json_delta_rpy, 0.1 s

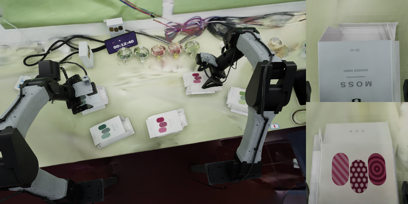R 396 -263 47, -17 61 -78, 96 -7 -26, 98. L 375 241 57, 19 -40 -90, -97 -19 -12, 98. Camera 62 3 809, 31 -4 -95, -14 -99 0

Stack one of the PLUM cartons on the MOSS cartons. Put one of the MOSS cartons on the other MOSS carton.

{"right": {"grip": 0.76}, "left": {"grip": 0.73}}
